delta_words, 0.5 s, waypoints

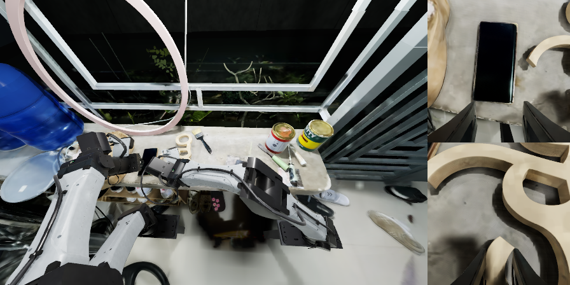R -189 585 272, -24 78 58, 93 1 38, 25. L -342 498 253, -7 86 50, 99 -1 17, 45. Camera 619, -2 82 58, 100 3 0

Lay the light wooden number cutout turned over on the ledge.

R right 2 down 13 tipnear 1 ccw 1 tipright 1 open 19 L open 1
